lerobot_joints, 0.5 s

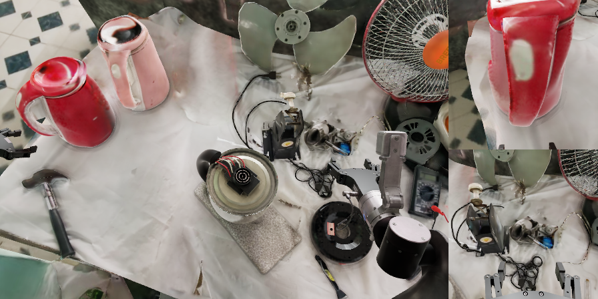R joints -7 18 -1 -125 26 61 -8, 463 -225 211, 80 13 -59, 15 -99 -2, 71. L joints -13 63 12 -39 -28 -1 -64, 419 597 108, 61 -36 -70, -51 -86 0, 65. Camera 129 1 901, 42 8 -91, 18 -98 0
{"right_j1.pos": -7.2, "right_j2.pos": 17.7, "right_j3.pos": -0.6, "right_j4.pos": -124.9, "right_j5.pos": 25.6, "right_j6.pos": 61.0, "right_j7.pos": -7.5, "right_grip.pos": 100, "left_j1.pos": -13.4, "left_j2.pos": 63.1, "left_j3.pos": 11.7, "left_j4.pos": -39.2, "left_j5.pos": -28.4, "left_j6.pos": -0.7, "left_j7.pos": -64.4, "left_grip.pos": 92}

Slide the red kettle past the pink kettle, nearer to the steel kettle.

{"right_j1.pos": -7.2, "right_j2.pos": 17.7, "right_j3.pos": -0.6, "right_j4.pos": -124.9, "right_j5.pos": 25.6, "right_j6.pos": 61.0, "right_j7.pos": -7.5, "right_grip.pos": 100, "left_j1.pos": -23.5, "left_j2.pos": 61.4, "left_j3.pos": 15.8, "left_j4.pos": -30.3, "left_j5.pos": -23.6, "left_j6.pos": -4.2, "left_j7.pos": -69.3, "left_grip.pos": 93}
